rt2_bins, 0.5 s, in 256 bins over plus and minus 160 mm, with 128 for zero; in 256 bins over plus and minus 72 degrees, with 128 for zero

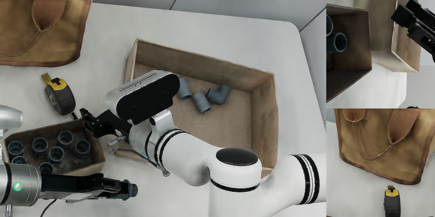R 414 41 139, 59 30 -75, 46 -89 1, 46. L 271 32 150, -2 -91 -41, 1 -41 91, 24. Camera 127 190 855, 35 -32 -88, -13 -95 29

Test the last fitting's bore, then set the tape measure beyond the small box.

0 124 35 151 128 128 128 64 157 145 129 181 132 136 255
